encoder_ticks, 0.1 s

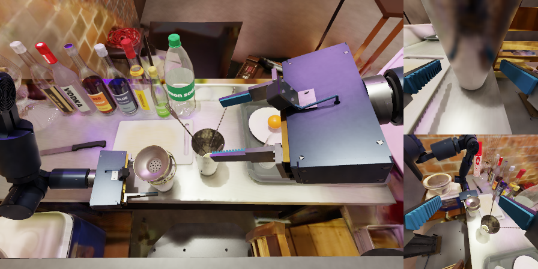R joints 67 78 118 113 -116 -36 67, 314 -29 387, 15 87 -48, 98 -17 0, 91. L joints -12 87 113 -122 -86 -96 20, 359 156 52, 9 -96 -25, -100 -9 -1, 92. Torso joints 557. Base. Head 0 57. Camera 153 3 618, 54 1 -84, -1 -100 -1
2815,2934,3391,3337,732,1642,2811,91,1913,3042,3329,661,1070,959,2279,92,557,0,0,2048,2048,2700

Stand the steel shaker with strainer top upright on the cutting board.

2815,2934,3391,3337,732,1642,2811,92,1913,3047,3320,661,1061,963,2276,92,557,0,0,2048,2048,2700
